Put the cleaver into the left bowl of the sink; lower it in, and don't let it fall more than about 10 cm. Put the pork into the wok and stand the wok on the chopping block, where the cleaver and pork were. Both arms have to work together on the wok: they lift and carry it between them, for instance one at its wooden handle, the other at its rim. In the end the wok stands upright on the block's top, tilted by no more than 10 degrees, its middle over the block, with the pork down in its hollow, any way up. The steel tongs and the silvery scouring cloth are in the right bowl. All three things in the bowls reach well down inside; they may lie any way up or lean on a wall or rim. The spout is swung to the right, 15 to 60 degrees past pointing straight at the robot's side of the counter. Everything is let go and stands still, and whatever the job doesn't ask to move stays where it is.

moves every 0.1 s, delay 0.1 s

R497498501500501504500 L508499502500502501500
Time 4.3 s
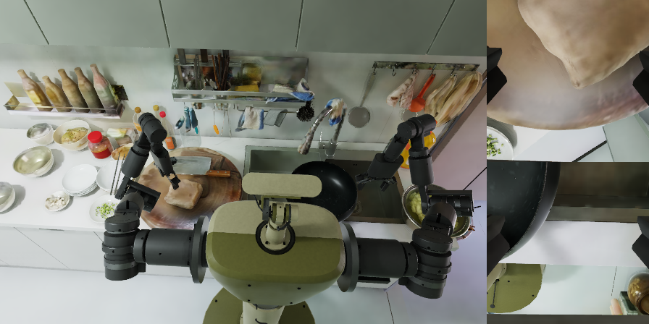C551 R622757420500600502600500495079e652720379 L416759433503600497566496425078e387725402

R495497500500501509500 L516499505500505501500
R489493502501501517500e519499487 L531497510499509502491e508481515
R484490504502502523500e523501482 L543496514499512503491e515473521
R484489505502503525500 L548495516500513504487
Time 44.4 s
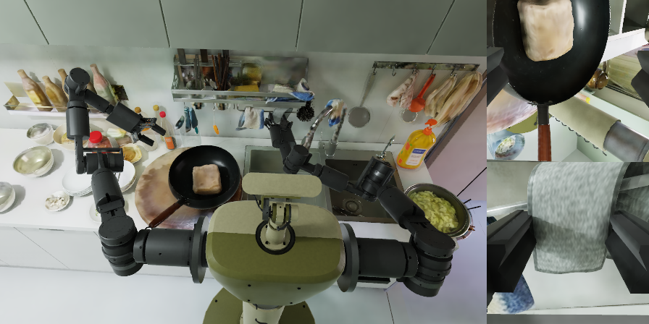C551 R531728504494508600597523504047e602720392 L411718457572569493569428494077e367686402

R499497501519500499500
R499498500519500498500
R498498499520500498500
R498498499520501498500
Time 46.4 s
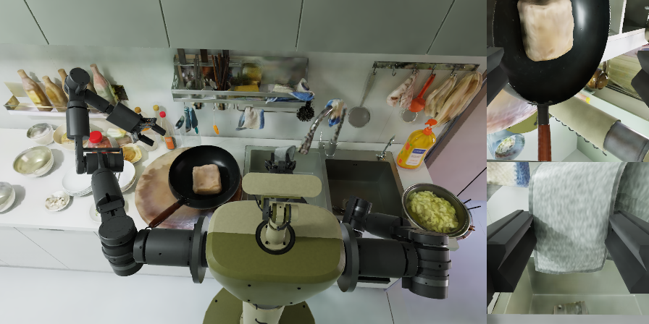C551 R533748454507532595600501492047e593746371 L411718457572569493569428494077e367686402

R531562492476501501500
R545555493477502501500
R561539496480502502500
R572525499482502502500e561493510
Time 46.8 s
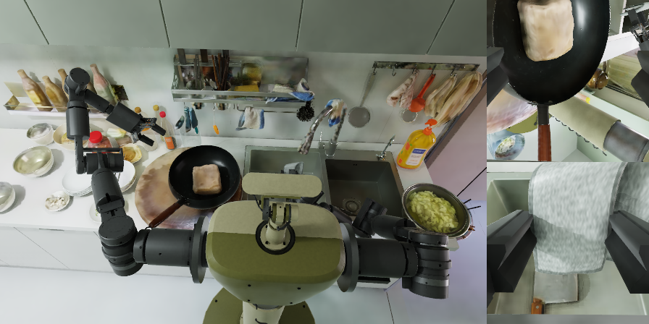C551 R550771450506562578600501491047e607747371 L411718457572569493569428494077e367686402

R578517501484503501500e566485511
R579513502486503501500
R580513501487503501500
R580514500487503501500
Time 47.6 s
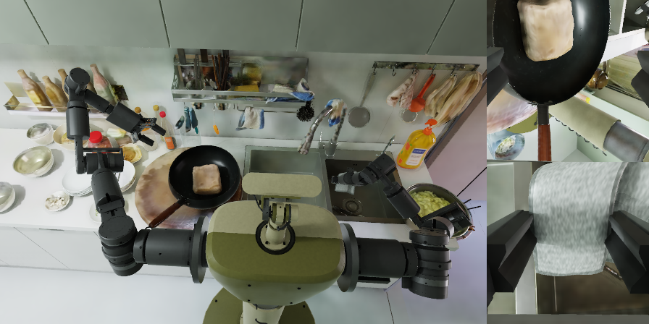C551 R612784449508585552599500484047e656735363 L411718457572569493569428494077e367686402

R576530495493502501500
R571537497493503501500
R553553499494502501500
R537565502495501500500
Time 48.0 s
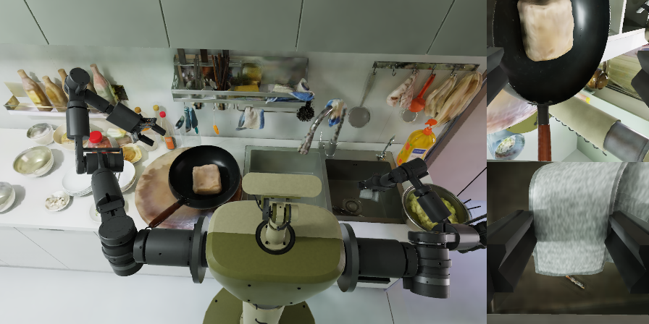C551 R642799448508590543598500482047e670729351 L411718457572569493569428494077e367686402

R522569502496501501500
R513567504497501501500
R506549502
R500530500499500501506
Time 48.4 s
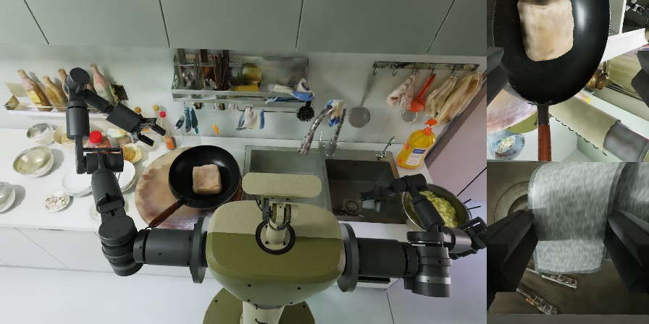C551 R652826449508592538598499481046e665735349 L411718457572569493569428494077e367686402

R500514500
R500504500
hold
hold
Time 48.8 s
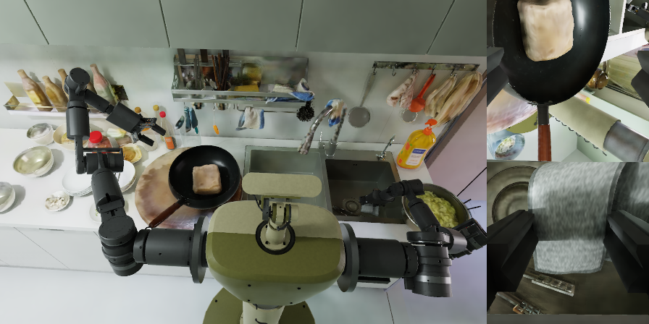C551 R652831448508593537598499481045e663738349 L411718457572569493569428494077e367686402

hold
R500500500500500500521
R500499500500500500521
R498489498500500500518
R495478497500501500506
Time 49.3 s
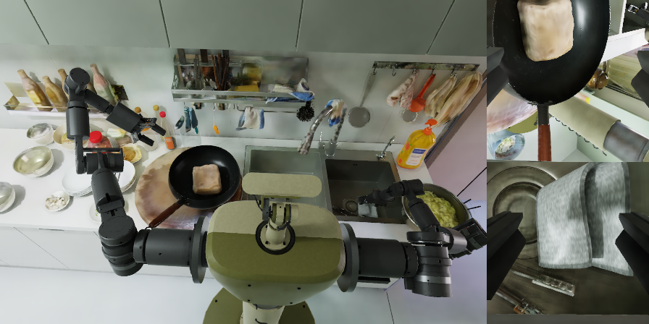C551 R651830448507593537598500482065e664736349 L411718457572569493569428494077e367686402

R493458492500501499507
R490441489500501499506
R486435489500501499509
R482434489501501500506
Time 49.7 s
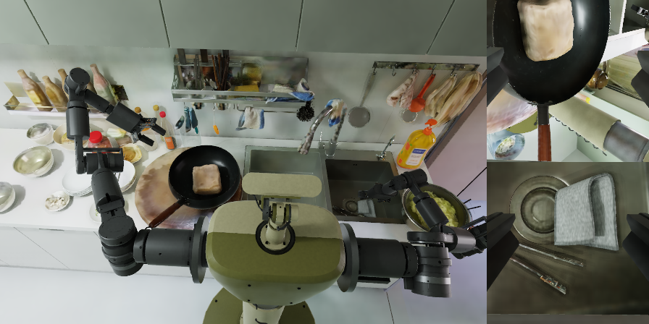C551 R647812445508593537598499479070e668731349 L411718457572569493569428494077e367686402

R474435490501502500507
R467437491500503499500
R455441494501502499500
R449444496502502500500
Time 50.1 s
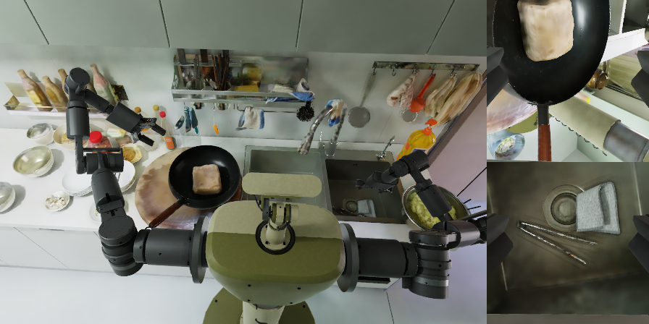C551 R635785441510592537597499475075e668725358 L411718457572569493569428494077e367686402

R445447497501503500500
R444447497501503499500
R443447497502503499500
R443447498502503500500e447470549
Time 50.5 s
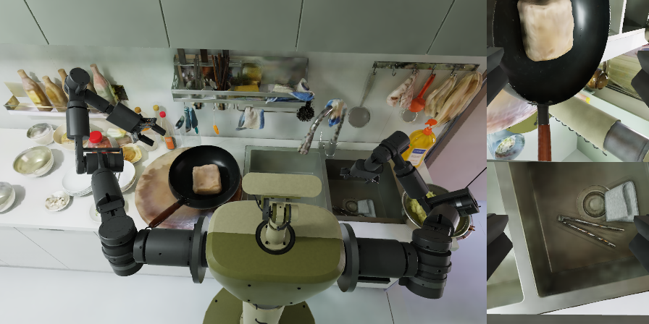C551 R612763439512592538595500470076e652721378 L411718457572569493569428494077e367686402

R442450504503505499500e442463545
R442452511504507498500
R442458519505510497500
R444463524506512497500
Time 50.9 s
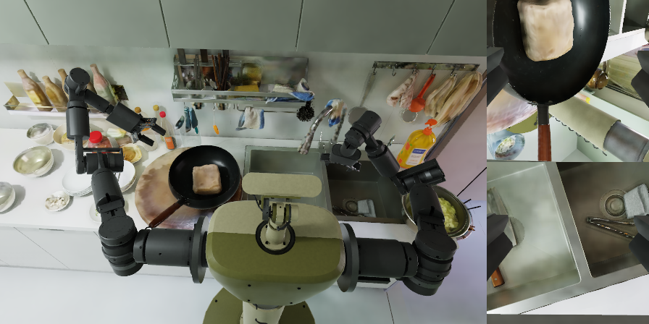C551 R585741444519589540591499458076e623705396 L411718457572569493569428494077e367686402

R446468531508514496500
R448472535508515495500
R461477541507513496500e441460497
R473481545506512497500
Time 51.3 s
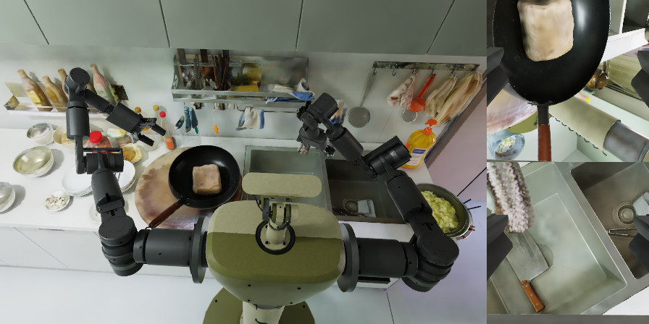C551 R565730459533584543580499440076e597691400 L411718457572569493569428494077e367686402

R497488546504507498500
R513494543
R520498534
R516499525
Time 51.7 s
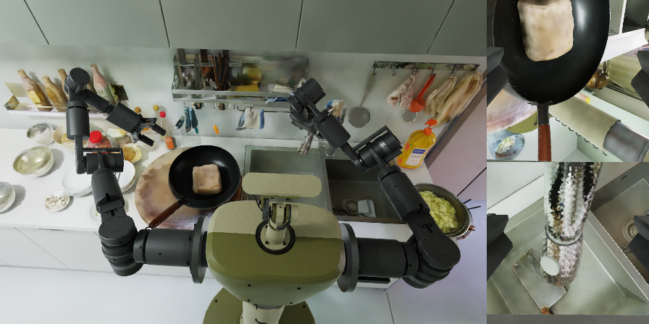C551 R568727476538582544576500435076e588681399 L411718457572569493569428494077e367686402

R508500513
R502499503
hold
hold
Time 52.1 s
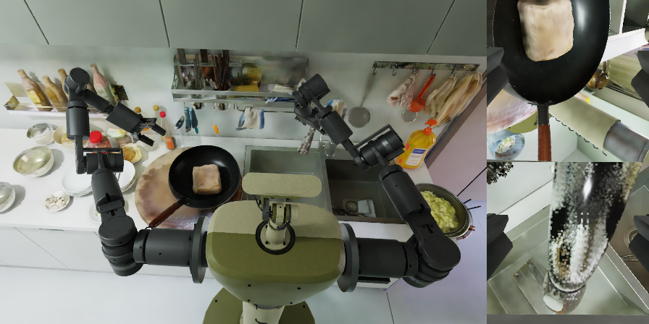C551 R571727480538581544576500435076e591681399 L411718457572569493569428494077e367686402

hold
R507500495500498500500
R514500489500494500500
R526501481500489500500
R534502475500485500500
R533503480500486500500
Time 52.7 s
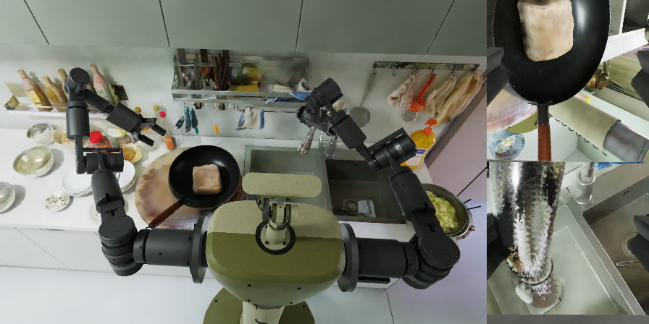C551 R577725474531581550584501445076e603686401 L411718457572569493569428494077e367686402

R529502484499488499500
R529501486500486500500
R532501487500484500500
R531502489500485500500
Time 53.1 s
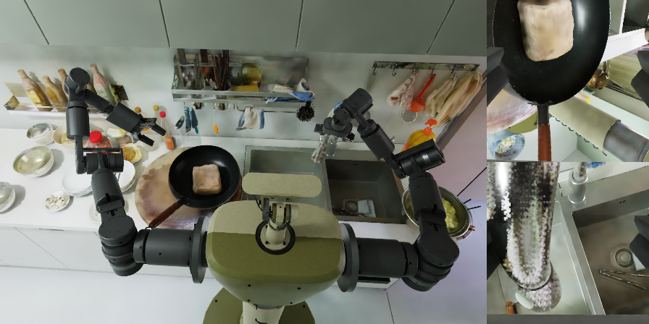C551 R590726466518581556595500469076e628693398 L411718457572569493569428494077e367686402

R527501492500487500500
R528501494500487500500
R530500495500486500500
R533501496500485500500
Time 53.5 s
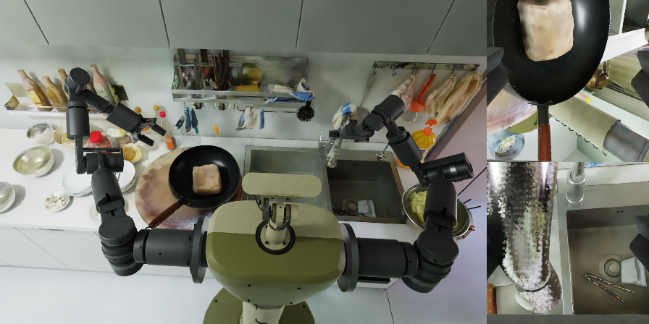C551 R601726463506581558600500490076e647696390 L411718457572569493569428494077e367686402

R534501498500485500500
R531501500499487500500
R528501501499489500500
R529500503500488501500
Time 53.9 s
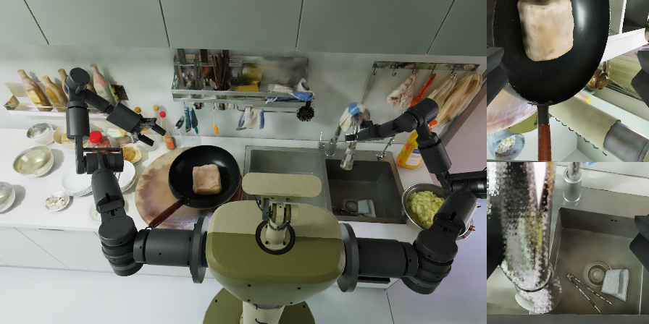C551 R613726462494581558599499512076e663697379 L411718457572569493569428494077e367686402

R531500505500486501500
R532500507500486501500
R531501509500487500500
R528501510500488500500
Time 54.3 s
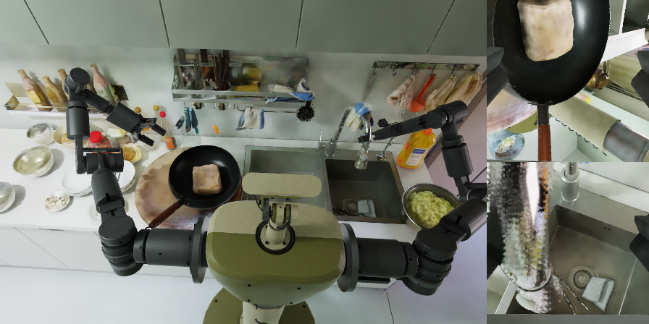C551 R626726465481581555594499534076e670697371 L411718457572569493569428494077e367686402

R524500510499489501500
R527500515499487501500
R531500520500484501500
R524499517500487501500
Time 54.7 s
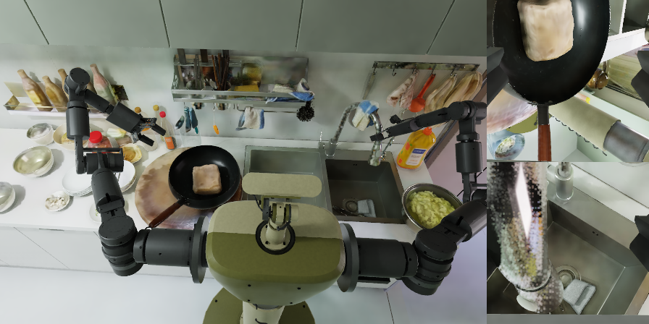C551 R636727470472582550586499551076e671696371 L411718457572569493569428494077e367686402

R516499513500491501500
R507499499500495500500
R502499487
R507502472
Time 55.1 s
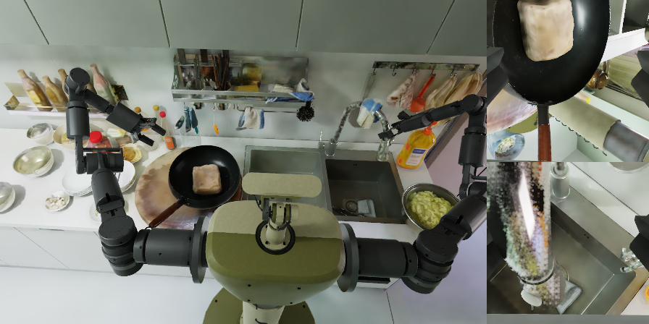C551 R643726473466581547580499560076e669693373 L411718457572569493569428494077e367686402

R513504462
R523508461
R528510463
R523509473
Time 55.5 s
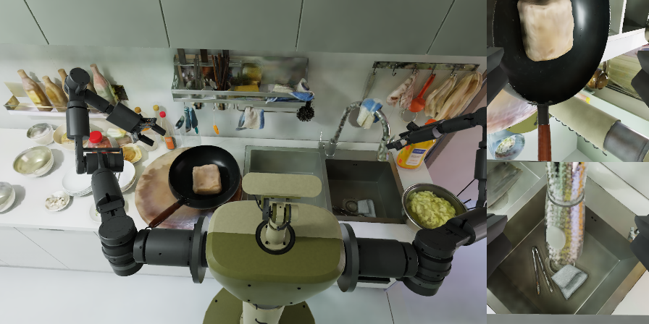C551 R650729456466582547580499560076e678696360 L411718457572569493569428494077e367686402

R515506482
R507503491
R503501497
R500500500
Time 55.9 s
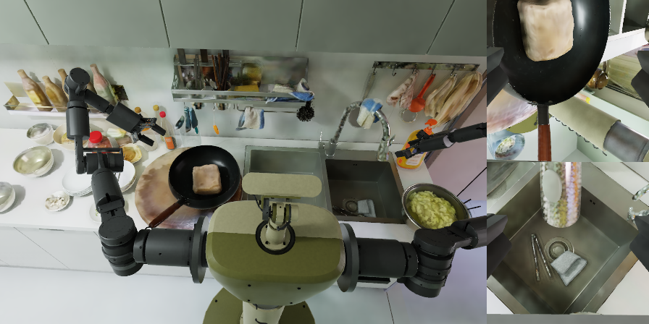C551 R654731452466582547580499560076e682696352 L411718457572569493569428494077e367686402

hold
hold
hold
hold
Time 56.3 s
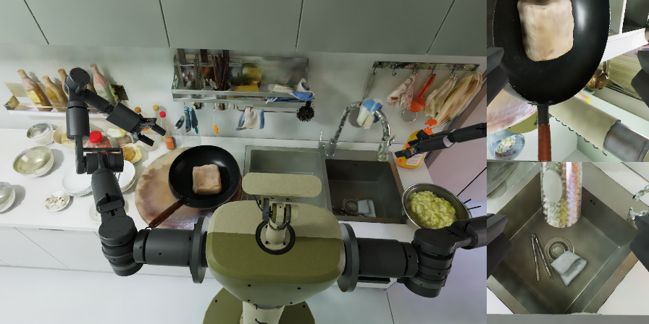C551 R654731452466582547580499560076e682696352 L411718457572569493569428494077e367686402

hold
hold
hold
hold
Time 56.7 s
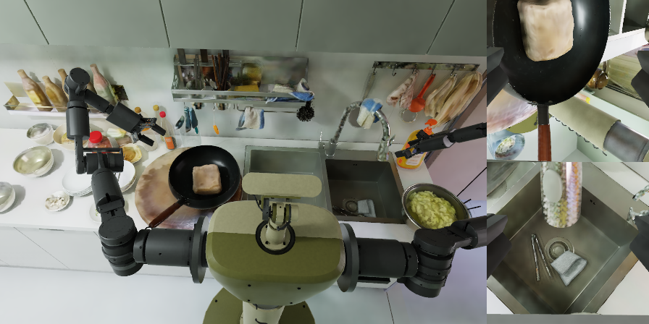C551 R654731452466582547580499560076e682696352 L411718457572569493569428494077e367686402

hold
hold
hold
hold
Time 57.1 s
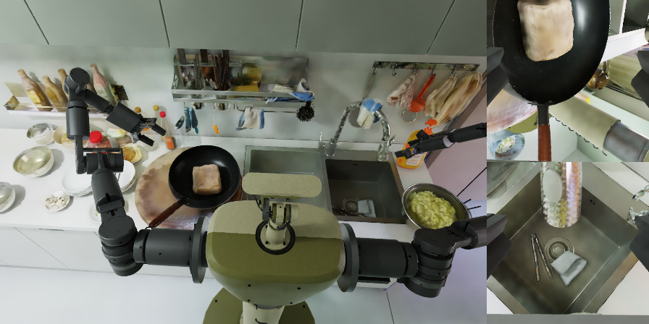C551 R654731452466582547580499560076e682696352 L411718457572569493569428494077e367686402

done
